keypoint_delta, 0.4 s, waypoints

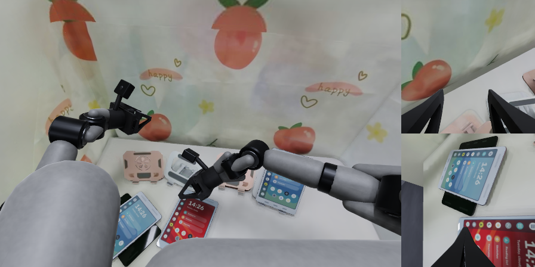R -56 551 290, -81 55 -21, 24 64 73, 0. L -189 419 501, 52 49 70, 80 0 -60, 47. Base. Camera 675, 0 71 71, 100 0 0

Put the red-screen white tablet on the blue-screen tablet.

R486498498534538486527528493 L500500500497500503504500497 B500500500
